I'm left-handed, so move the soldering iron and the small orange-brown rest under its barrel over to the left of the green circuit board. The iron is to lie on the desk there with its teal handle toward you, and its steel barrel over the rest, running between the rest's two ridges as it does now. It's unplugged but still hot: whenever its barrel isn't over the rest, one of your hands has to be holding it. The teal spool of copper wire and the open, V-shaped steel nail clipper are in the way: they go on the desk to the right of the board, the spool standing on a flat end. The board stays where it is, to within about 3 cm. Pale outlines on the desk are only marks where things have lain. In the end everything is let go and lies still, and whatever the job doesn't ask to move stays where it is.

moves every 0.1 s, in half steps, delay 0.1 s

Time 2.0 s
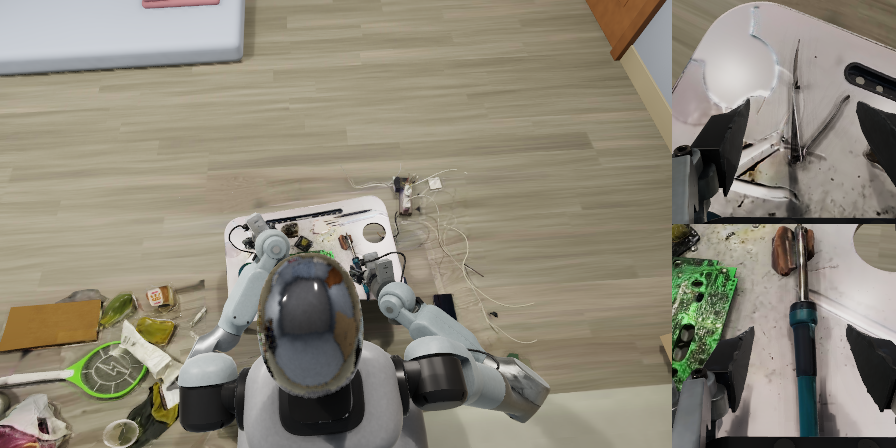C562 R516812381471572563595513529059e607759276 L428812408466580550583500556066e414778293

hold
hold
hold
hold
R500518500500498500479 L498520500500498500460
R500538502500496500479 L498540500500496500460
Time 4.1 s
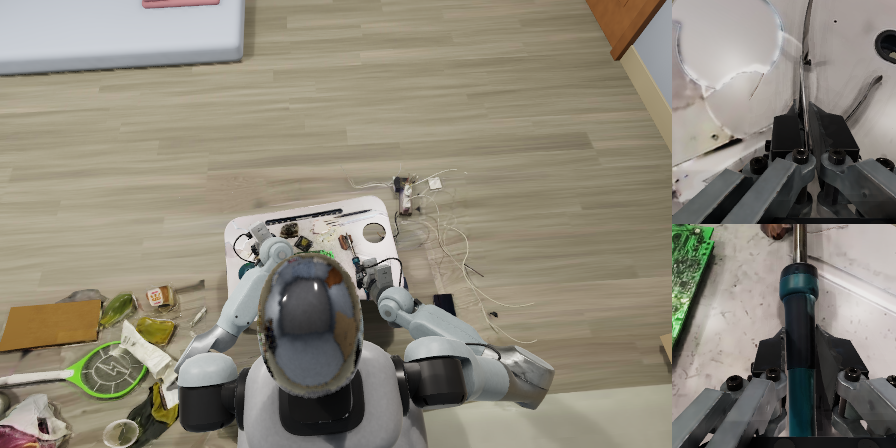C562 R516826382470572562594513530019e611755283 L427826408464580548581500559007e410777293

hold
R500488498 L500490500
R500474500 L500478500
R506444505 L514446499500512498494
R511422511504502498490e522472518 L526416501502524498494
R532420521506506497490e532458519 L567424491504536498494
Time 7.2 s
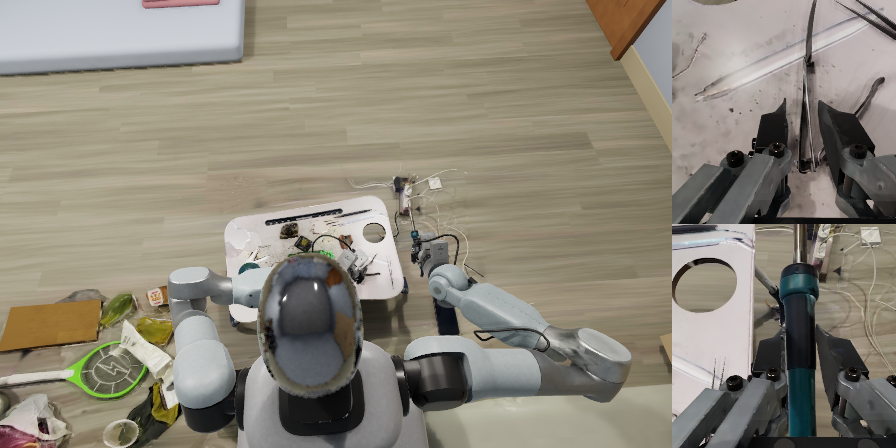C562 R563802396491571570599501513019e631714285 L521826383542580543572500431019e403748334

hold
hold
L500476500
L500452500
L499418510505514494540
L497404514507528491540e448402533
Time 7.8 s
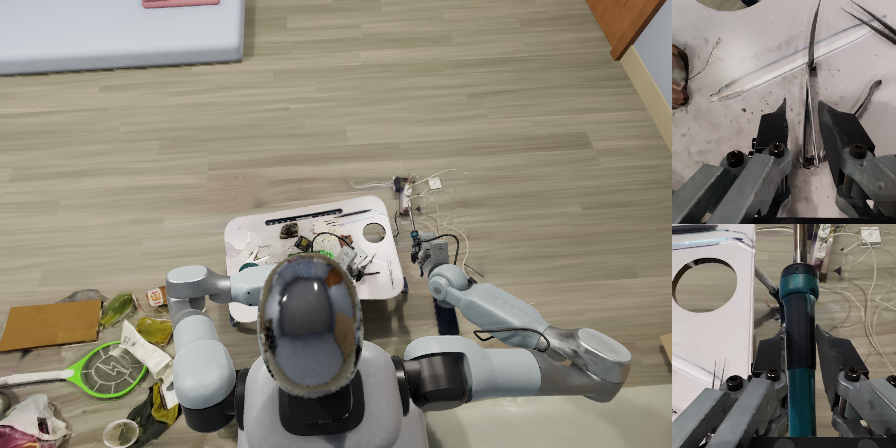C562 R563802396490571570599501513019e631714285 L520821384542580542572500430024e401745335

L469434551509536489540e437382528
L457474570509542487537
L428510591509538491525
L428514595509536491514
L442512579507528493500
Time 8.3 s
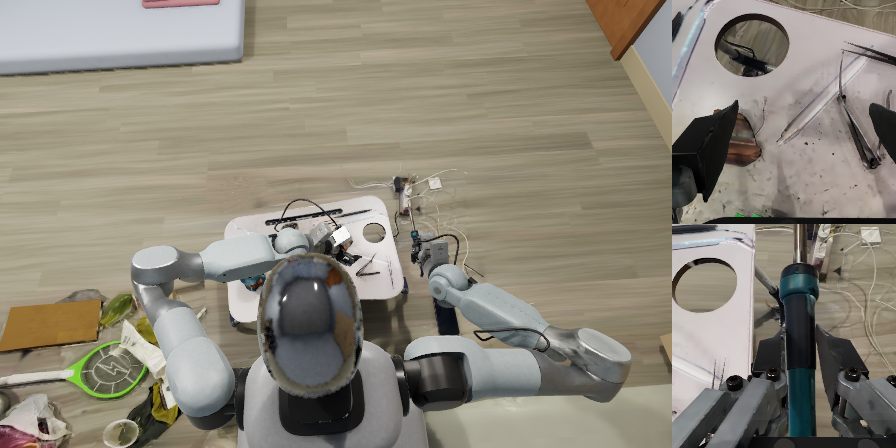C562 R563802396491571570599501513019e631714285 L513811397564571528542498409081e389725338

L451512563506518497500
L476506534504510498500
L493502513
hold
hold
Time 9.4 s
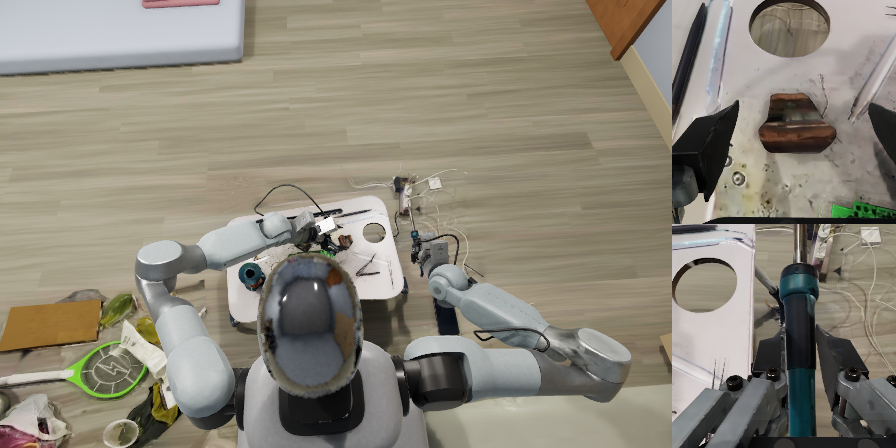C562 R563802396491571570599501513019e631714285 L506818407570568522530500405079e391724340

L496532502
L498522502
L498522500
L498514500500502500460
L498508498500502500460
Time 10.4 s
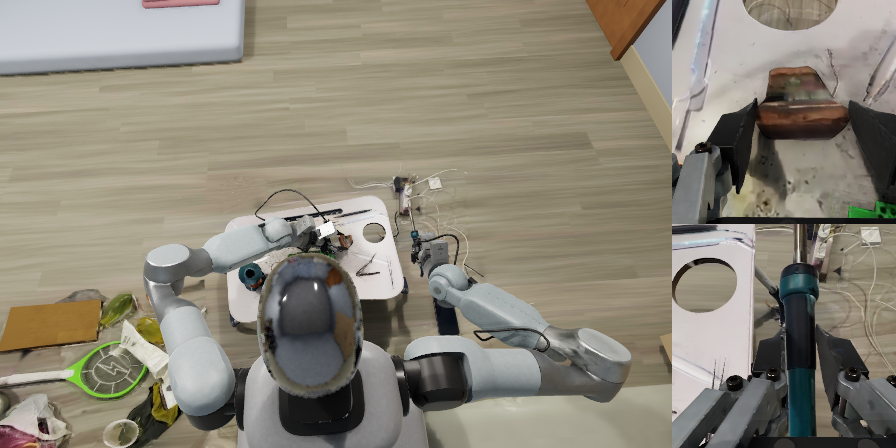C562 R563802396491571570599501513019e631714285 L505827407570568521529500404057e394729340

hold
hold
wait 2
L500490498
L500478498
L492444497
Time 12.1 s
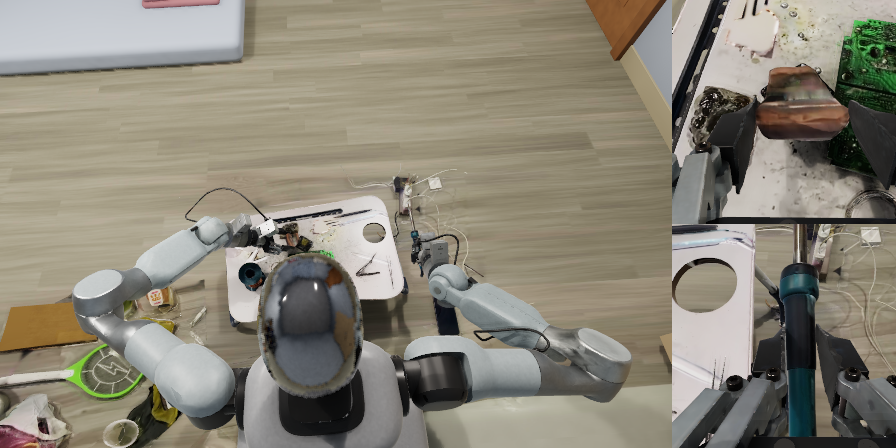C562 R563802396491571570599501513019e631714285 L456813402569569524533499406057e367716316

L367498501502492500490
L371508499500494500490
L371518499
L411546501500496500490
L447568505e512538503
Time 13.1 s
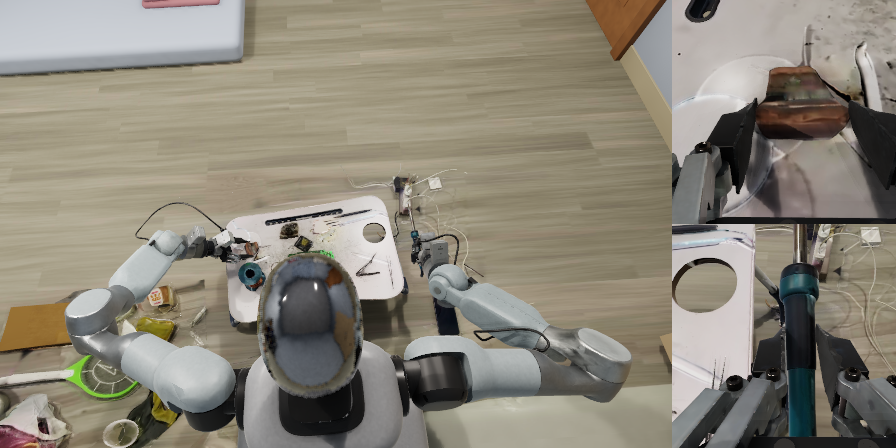C562 R563802396491571570599501513019e631714285 L422826400568569526537499407057e363722307

L500502504502498500522
L502500500500500500519
L506496501500502498508
L508496501
L504496504
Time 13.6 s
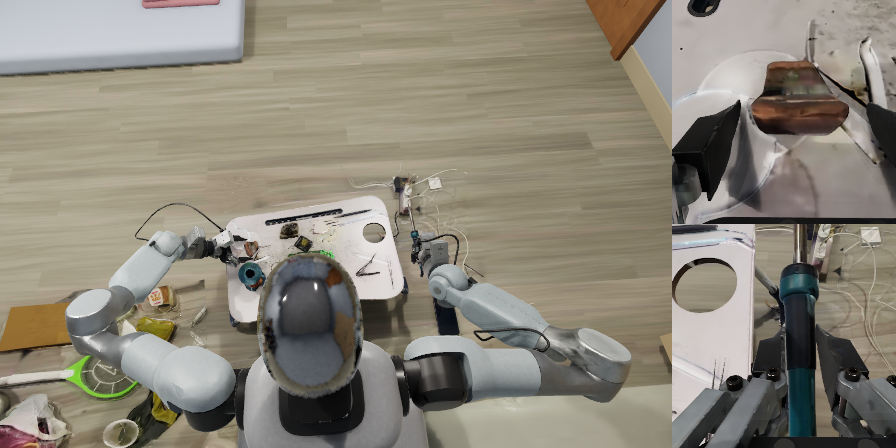C562 R563802396491571570599501513019e631714285 L421827400567569527537500407077e363722307

L500498504
hold
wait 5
L500476500
L500454500
L509418489502490498514
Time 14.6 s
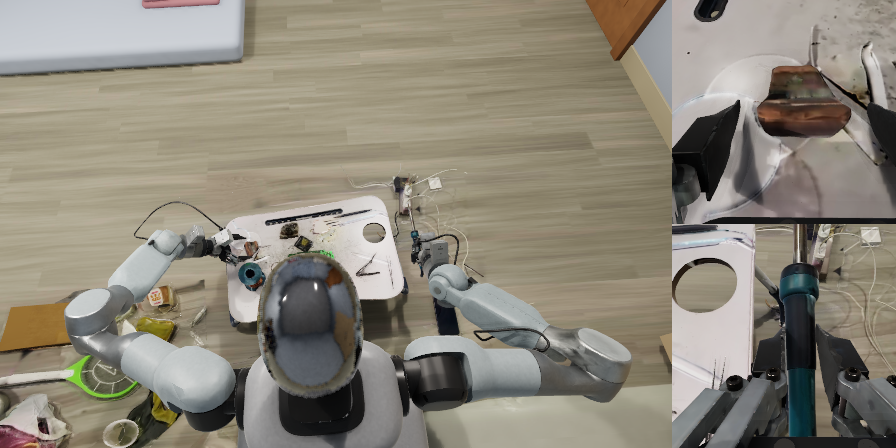C562 R563802396491571570599501513019e631714285 L420824401567569528538500408078e362720305

L521398476500482498514
L536410437500480496511
L553428411502480496500
L558468383498482496500
L562484380501484494500
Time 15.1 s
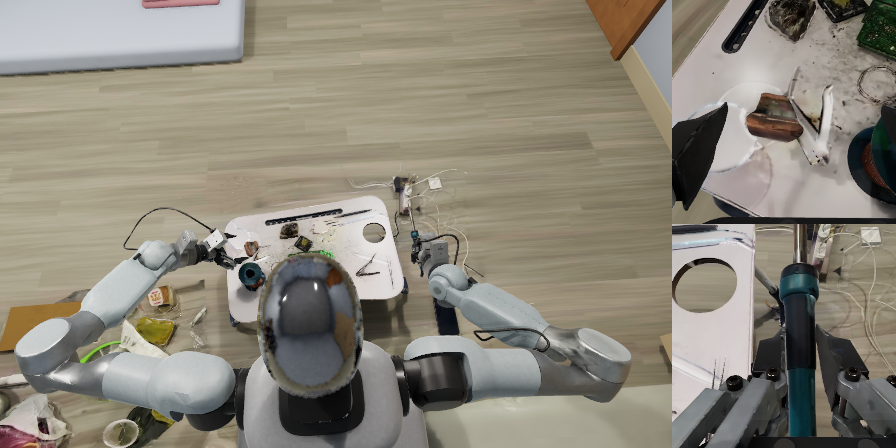C562 R563802396491571570599501513019e631714285 L421805391560568542556502417092e354708286

L552498401498488496500
L544496426498492496500
L530496463
L518500478
L511498493
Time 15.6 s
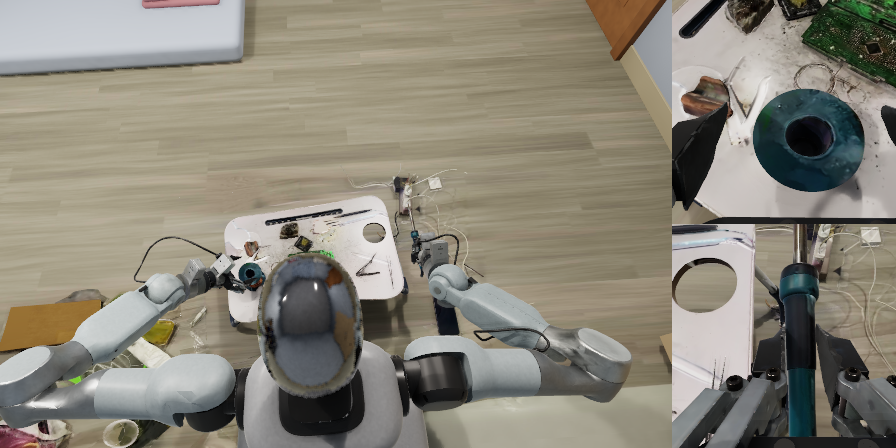C562 R563802396491571570599501513019e631714285 L428805375557567548564501423092e353702272

L511498493
L511498493
L511498493
L507498495
hold
hold
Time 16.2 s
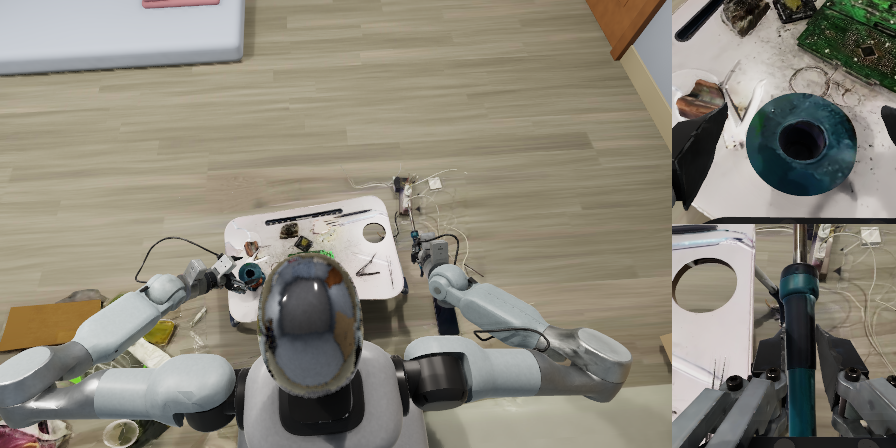C562 R563802396491571570599501513019e631714285 L429804374557567548564500423092e353702272

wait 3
L500522500
L500544502
L494548503
L485538507
L487530507
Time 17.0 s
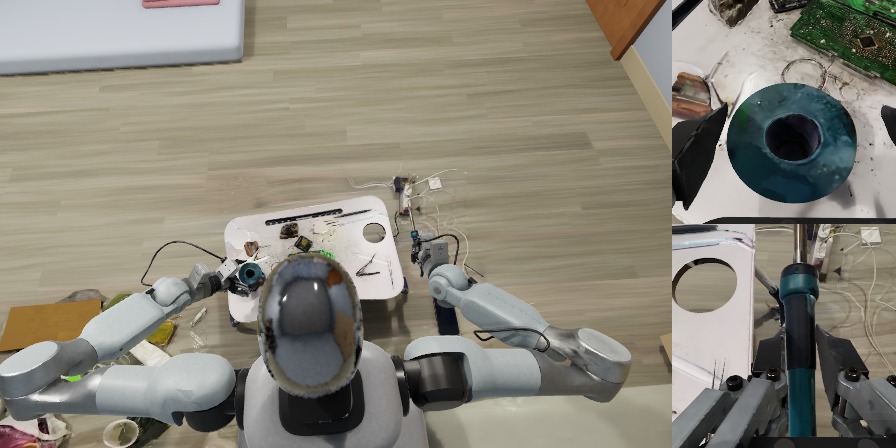C562 R563802396491571570599501513019e631714285 L431810374558566547563499423092e353704275

L489528507
L487520507500500502460
L487512505500500502460
L489506505500498502460
L492506503500498502460
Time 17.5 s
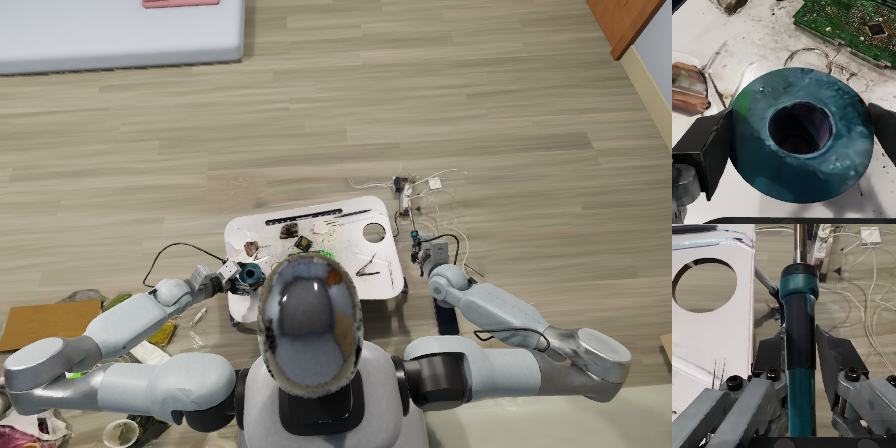C562 R563802396491571570599501513019e631714285 L431814374558566547563500423078e353706278

L492504503500500502460
L492504503500500502460
L492506503
L492504503
L492504503
L492504501
L492504501
L494504501
L494504501
L494504501
L494504501
L492492501
L492480501
L513448507
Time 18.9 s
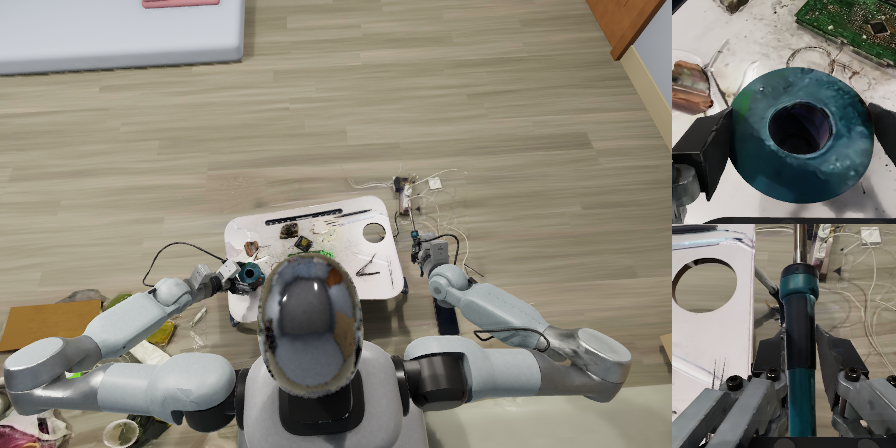C562 R563802396491571570599501513019e631714285 L429814374557567547564500423078e353706278

L545414515502504498490
L601420534505510494490
L632452543505510494490
L653474542503512494490
L649476541503510494490
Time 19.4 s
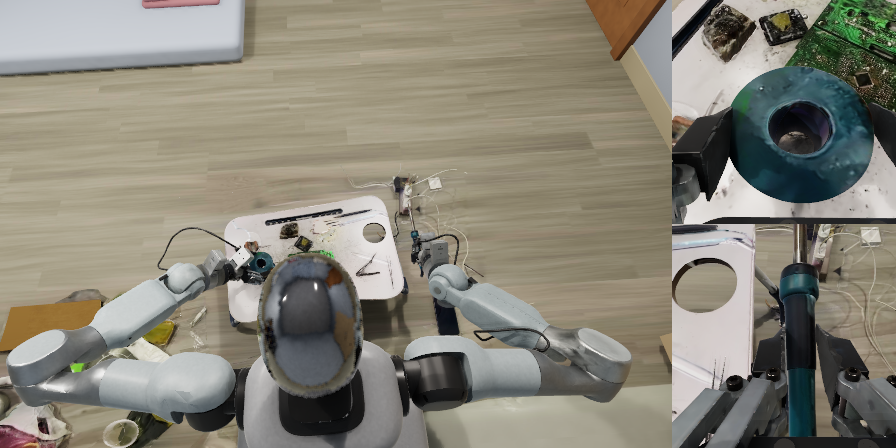C562 R563802396491571570599501513019e631714285 L444805380557569544562500421078e354709284

L642478544505510494490e534568586
L642480544504510496490e542572587
L634486548502508496490
L630486551502506496490
L627486553502506498490
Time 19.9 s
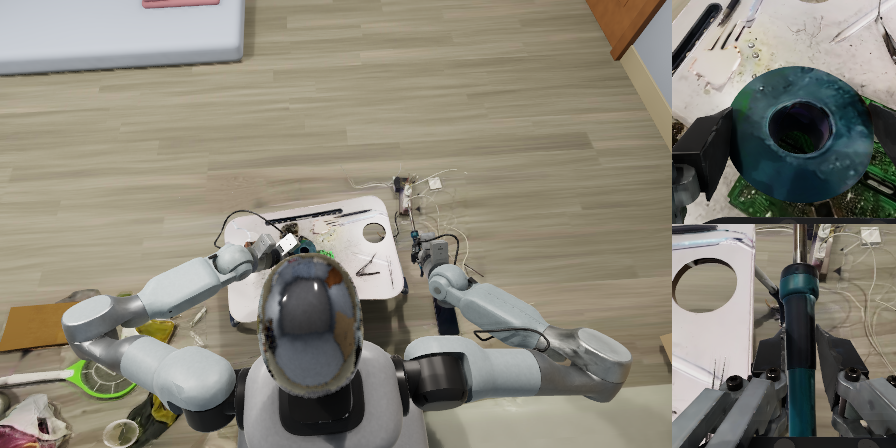C562 R563802396491571570599501513019e631714285 L479804390561568540555500417078e365724307

L627484553502508496490
L627488555502506496490
L623496555502504498490
L588522541502504498490
L551548529
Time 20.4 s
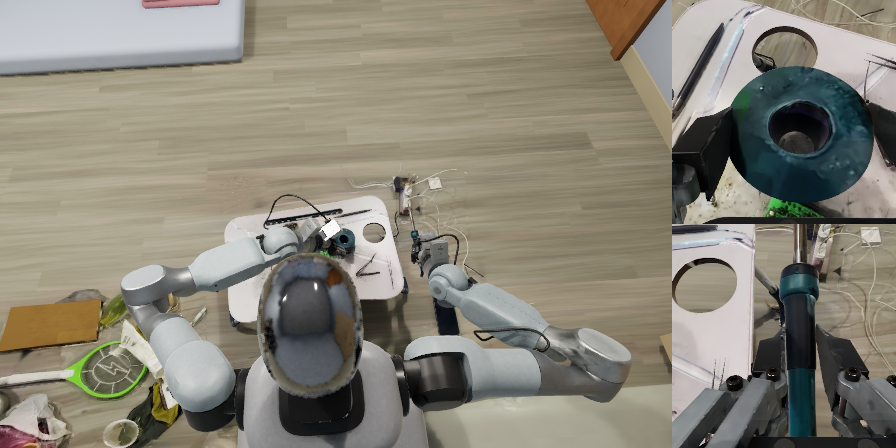C562 R563802396491571570599501513019e631714285 L510805401564568536550500413078e384734329

L514552518
L508530505
L505504507e503488510
L506498505e501482512
L504496502502502498515
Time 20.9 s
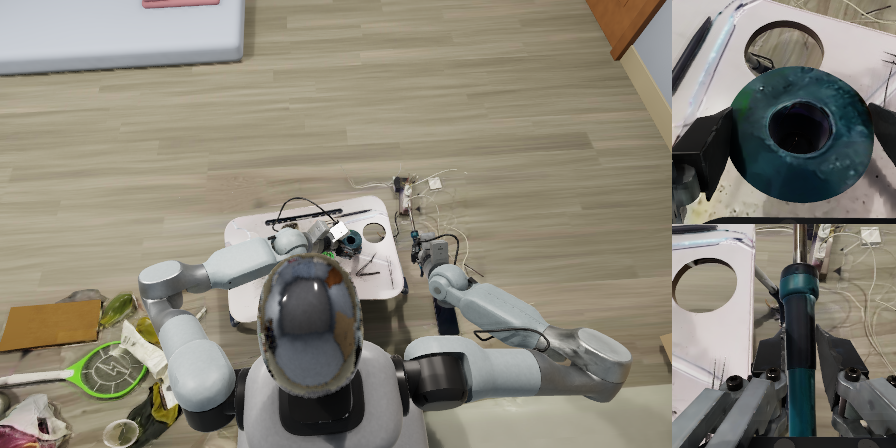C562 R563802396491571570599501513019e631714285 L514815404564568537550500413078e390738332

L504498502502502498515
L502498502500500498513
L502496502500500498506
L502494502
L502494502
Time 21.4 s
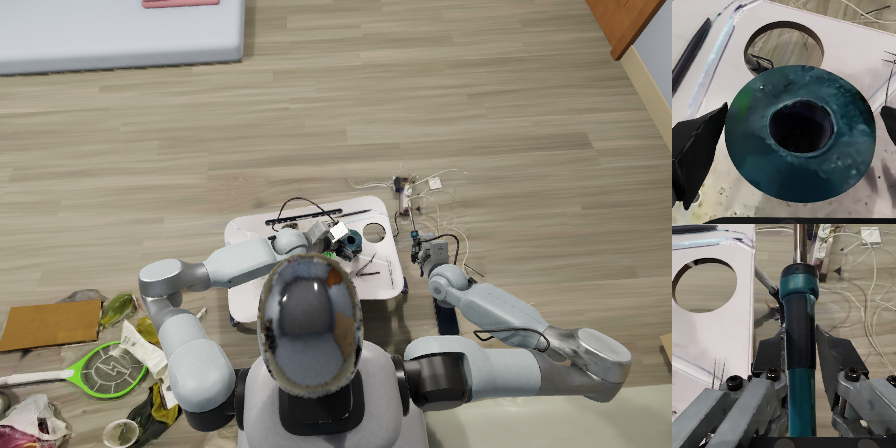C562 R563802396491571570599501513019e631714285 L514815404564567536549500413092e390736333

L502496502
L502496502
hold
hold
L500482500
L500464500
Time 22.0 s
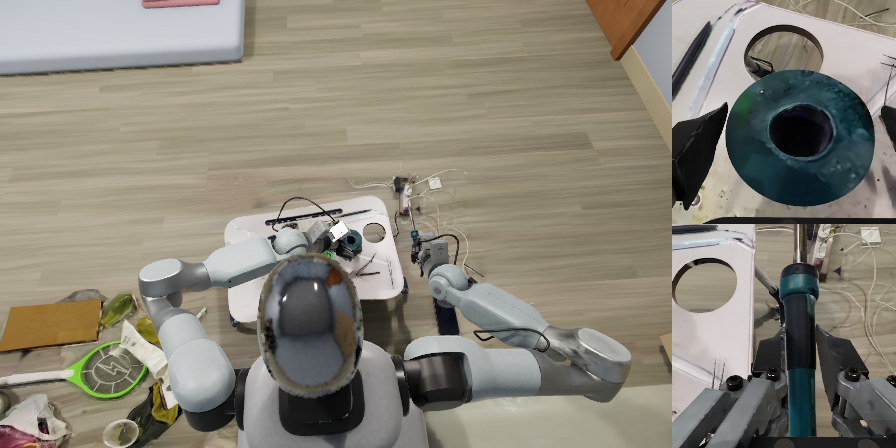C562 R563802396491571570599501513019e631714285 L515814404565567537549500413092e390736333

R474500495500498502490 L490430495
R446498493 L483408486500500498500
R401496486500494504490 L438426480502494498500
R371494483499492506490 L403456468504494496500e414456433
R357492480497490508490 L379482460502492496500e410456415
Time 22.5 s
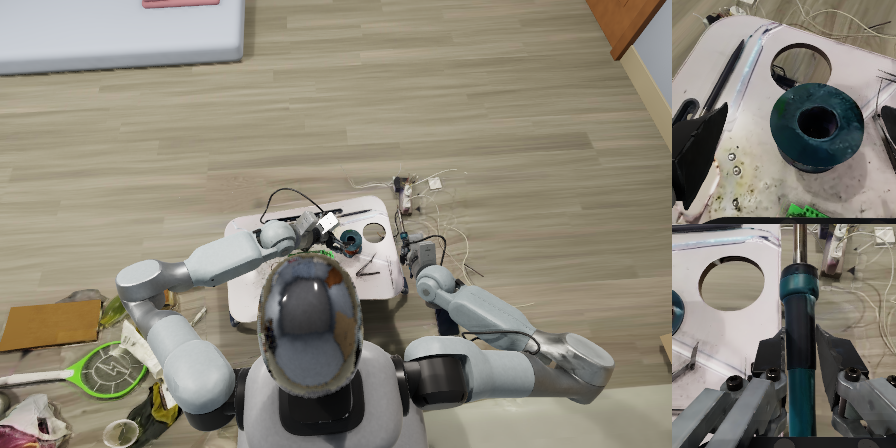C562 R551802394489571569599501515019e626728285 L503799404563566540553500415092e380729327

R355490481499490508490 L383484460502494496500
R357490484499490508490 L383486460502494496500
R355494479497490508490e428586557 L381490460500492498500
R359492482499492508490e425572565 L383492460500492498500
R357494480499490506490 L385490462502494496500
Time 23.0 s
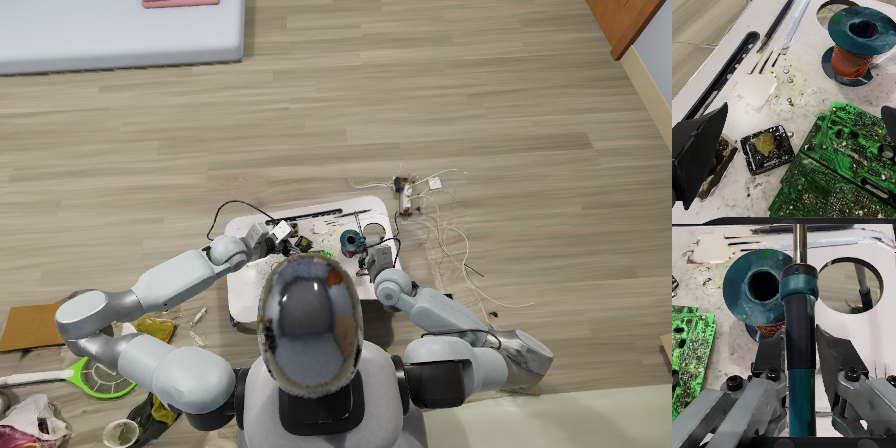C562 R517801389481572567597506522019e609755294 L469796398561564547561501420092e361717304

R359508482497490506490 L381492464502492496500e466466396
R361516486497490506490e407552563 L379492466500492498500e474466399
R366526491498492504490e413536568 L381490466500492498500
R368530493498492504490 L378490472502490498500
R368534491496490504490 L368496475502488498500
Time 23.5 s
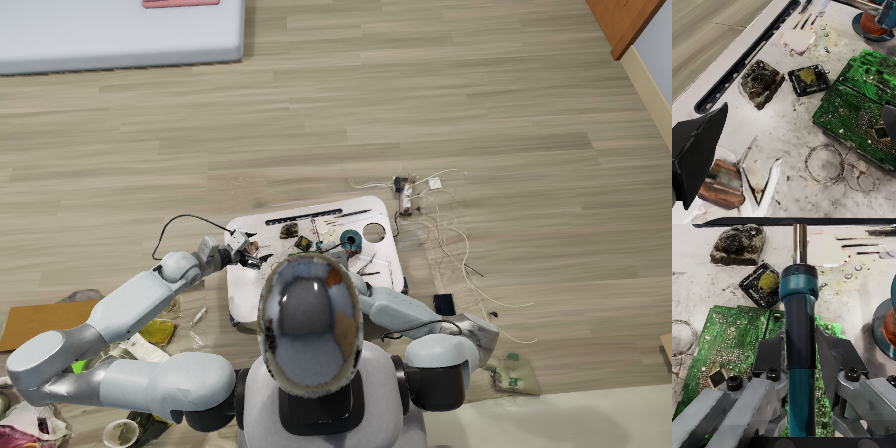C562 R482804386472572564595511529019e586769308 L438793390559561553566500425092e353707280

R370536491496492504490 L366498474502490498500
R374532495498492504490e412510551 L364498474500490500500
R374534491498492504490e416500556 L362498474500488500500
R408526499500494502490 L366498476500488498500
R436520496 L370500475500488498500
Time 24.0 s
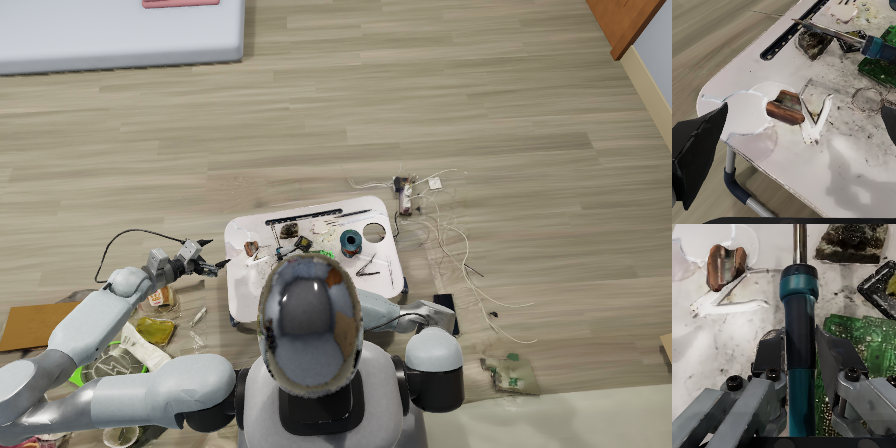C562 R450811384465572560592516535019e564774319 L405790384556558559572500431092e353697265

R472512499 L399500482500490500500
R490504499e501482534 L427504487500494502500
Re511480533 L469504493
R504498504 L486506495
L500504496
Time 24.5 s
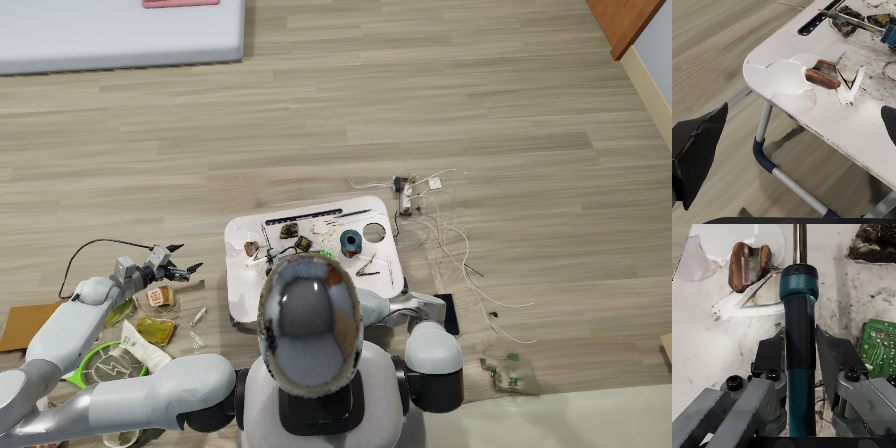C562 R444813384464572560592517535019e559772324 L387789381553557562576501435092e353694260

L500502496
L500502498
L502502498
L502502498
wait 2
R479506492500498500490
R455512483
R436528475
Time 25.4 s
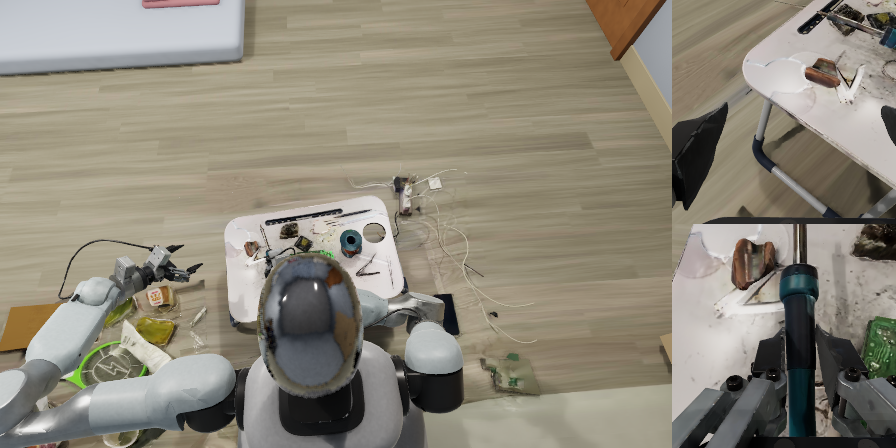C562 R442814383464572560592516536019e557772324 L387789380553558562576501435092e353694260

R433542471
R458548478e464502500
R483544490e487498505
R500532502
R500526502
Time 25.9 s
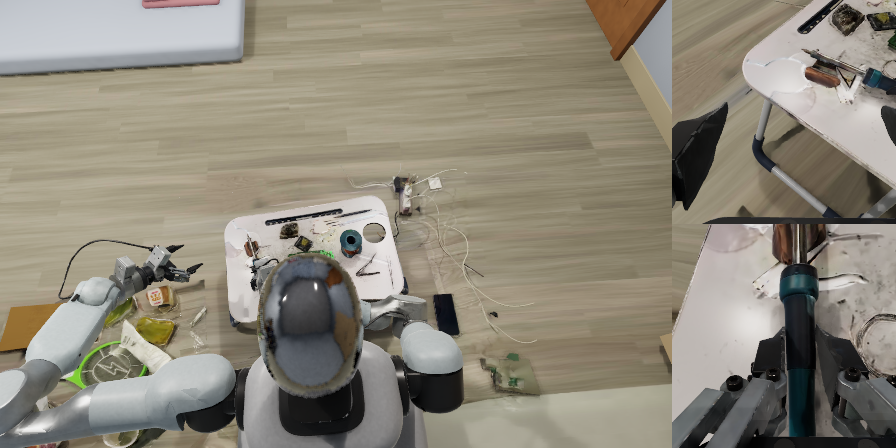C562 R431823379464572559592517536019e548774324 L387790380553558562576501435092e353694260

R500516500
R500512498
R498506498500498500520
R500506498500498500520e503492514
R502504498500500500518e503492512
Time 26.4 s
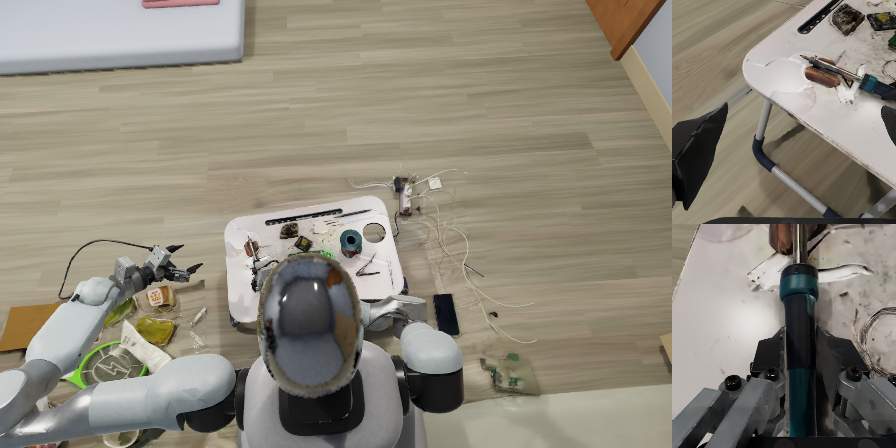C562 R431825379463572559591517537026e548774324 L386790380553558562576501435092e353694260

R504504500500500498507
R502504498
R500504498
R500504498
R502504498
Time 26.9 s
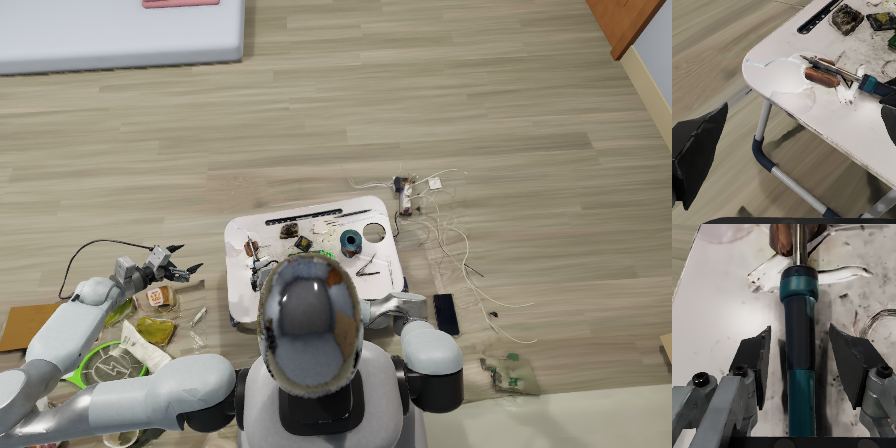C562 R431825379463571560592516537038e549773326 L387789380553558562576501435092e353694260

R502504498
R500504498
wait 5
R502492498
R502480498
R502456500500500500533
R500432504502500502533
R514412501502500504525
R530404497502500504508
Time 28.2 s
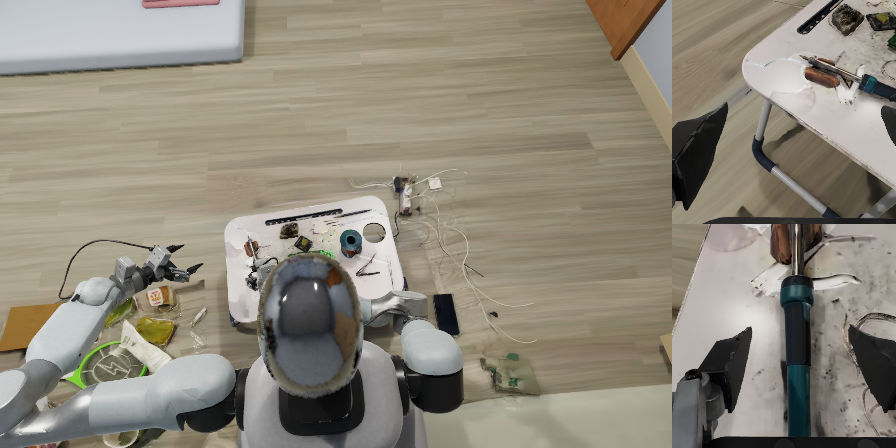C562 R433818378465573558592515537065e549772327 L387789380553558562576501435092e353694260

R530418499
R520438498
R512466499
R502480502
R498488504
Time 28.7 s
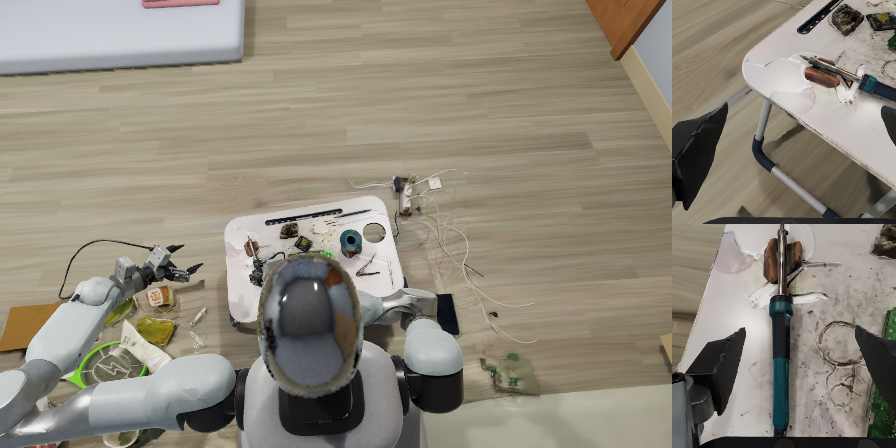C562 R439806376464573558592516537070e554771328 L387790380553558562576501435092e353694260

R498490504e501494510
R498490504
R500492502
hold
hold
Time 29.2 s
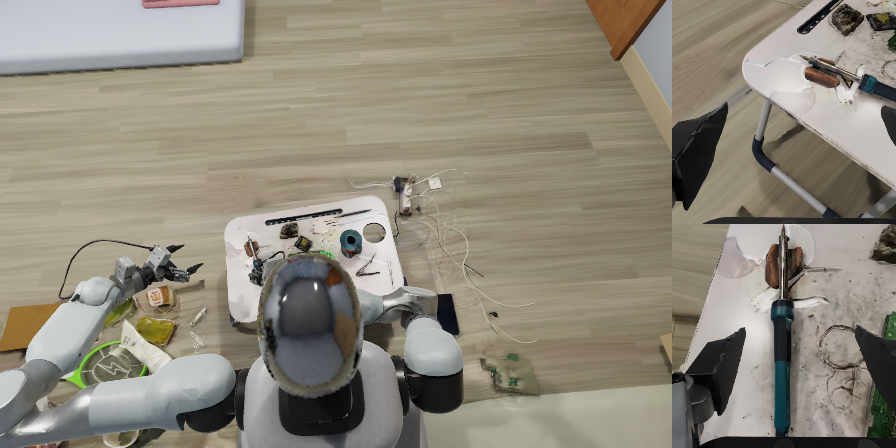C562 R439805377463572559592517537070e554770328 L387790380553558562576501435092e353694260

hold
hold
hold
hold
hold
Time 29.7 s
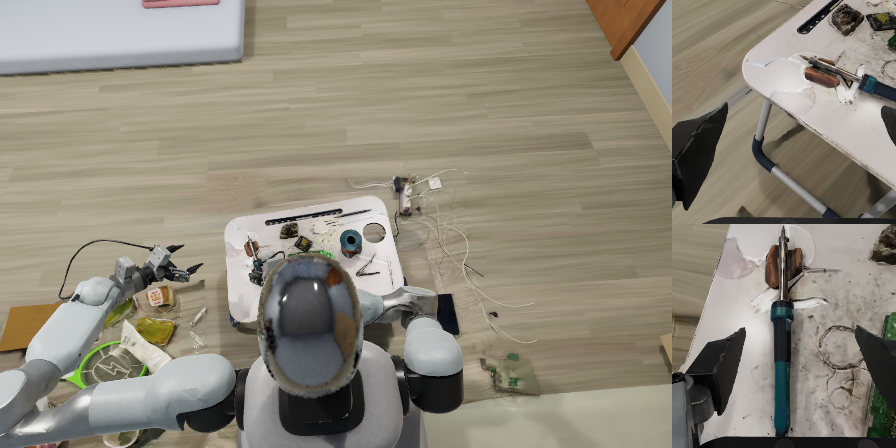C562 R439805377463572559592517537070e554770329 L387790380553558562576501435092e353694260

hold
hold
hold
hold
hold
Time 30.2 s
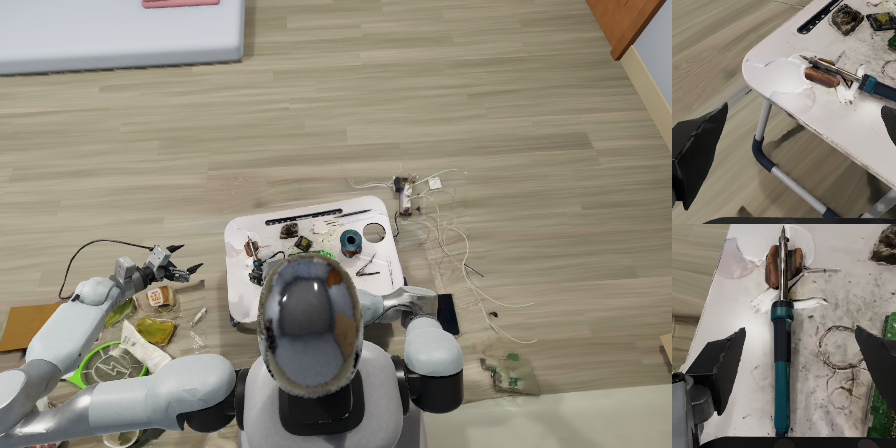C562 R439805377463572559592517537070e554770329 L387790380553558562576501435092e353694260

hold
hold
hold
hold
hold
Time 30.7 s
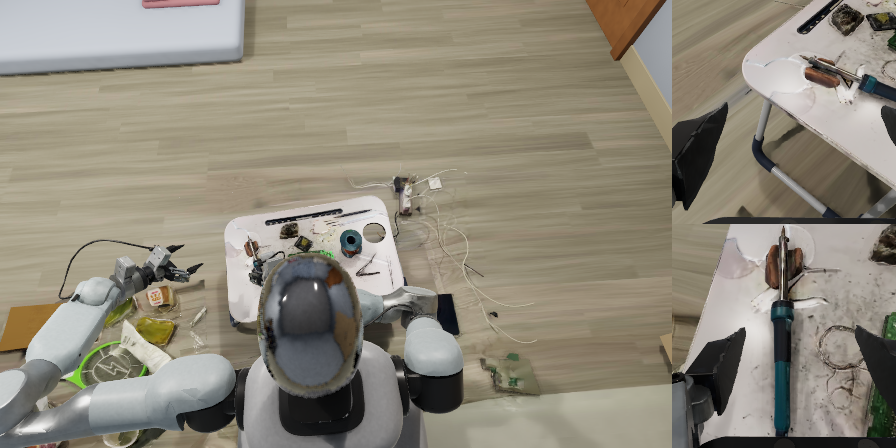C562 R439805377463572559592517537070e554770329 L387790380553558562576501435092e353694260

done
